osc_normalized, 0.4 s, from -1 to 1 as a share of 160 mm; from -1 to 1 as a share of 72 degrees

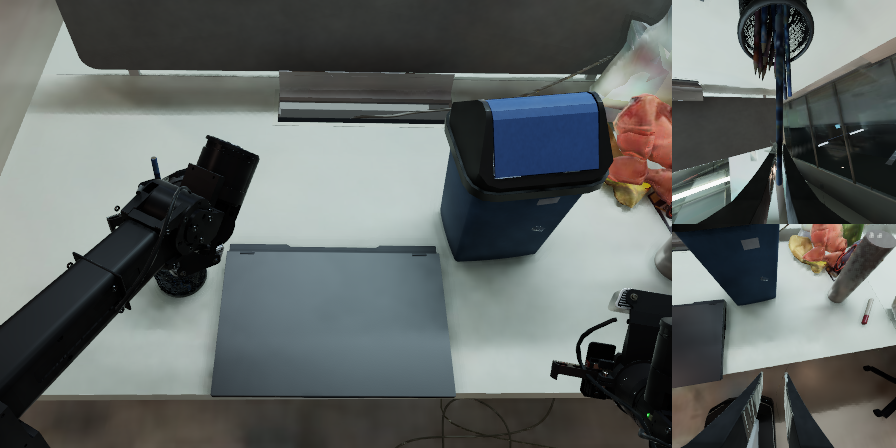R 280 -338 199, 66 -10 -74, -14 -99 1, 24. L 473 239 236, 65 54 -53, -56 82 14, 7. Camera -4 -2 856, 57 0 -82, 5 -100 3

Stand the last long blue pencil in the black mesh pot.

[0.000, 0.000, 0.000, 0.000, 0.000, 0.000, 0.44, -0.002, -0.002, -0.372, 0.000, 0.000, 0.000, 1.00]
